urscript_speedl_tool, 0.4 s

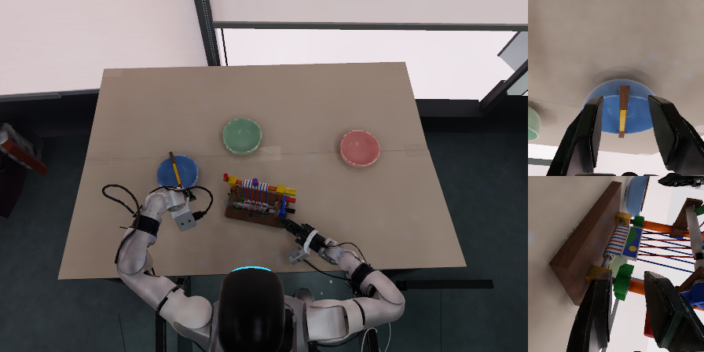R 61 1008 275, -79 23 56, -28 -96 0, 24. L -242 984 345, -11 94 34, -94 1 -33, 37. Camera 1077, 0 92 39, 100 0 0

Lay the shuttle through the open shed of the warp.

speedl(in_tool([0.000, 0.000, 0.000, 0.00, 0.00, 0.00]), a=5) # right
rq_move(179) # right
speedl(in_tool([0.000, 0.000, 0.000, 0.00, -0.01, 0.01]), a=5) # left
rq_move(135) # left
